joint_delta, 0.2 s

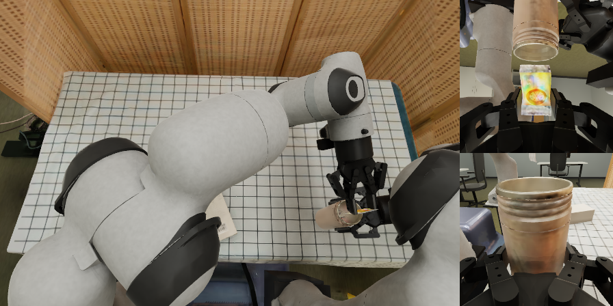R joints 6 22 -52 -141 41 78 138, 251 -316 148, -14 94 -30, 99 15 0, 63. L joints -38 33 -10 -85 -49 83 -100, 261 -316 293, -86 -25 -45, 29 -96 -1, 37. Camera 149 -17 863, 36 1 -93, 5 -100 1

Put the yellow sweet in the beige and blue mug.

R500500500500500500500460 L505502496500499500499463
